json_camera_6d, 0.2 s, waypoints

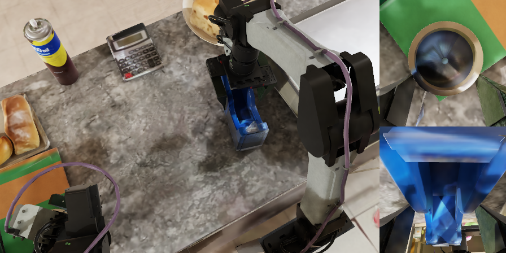R 125 -66 830, 1 40 92, 97 -23 9, 86. L -272 237 755, -70 11 71, 22 -91 36, 86. Camera 825, 0 -37 -93
{"right": {"position": [0.125, -0.066, 0.830], "rotation": [-0.244, -0.887, 0.391, 0.970, -0.228, 0.086], "gripper": 0.086}, "left": {"position": [-0.272, 0.237, 0.755], "rotation": [-0.680, -0.410, -0.608, 0.225, -0.906, 0.359], "gripper": 0.086}}

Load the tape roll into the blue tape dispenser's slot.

{"right": {"position": [0.128, -0.085, 0.789], "rotation": [-0.244, -0.901, 0.360, 0.970, -0.230, 0.082], "gripper": 0.087}, "left": {"position": [-0.274, 0.237, 0.759], "rotation": [-0.685, -0.411, -0.602, 0.222, -0.904, 0.365], "gripper": 0.045}}
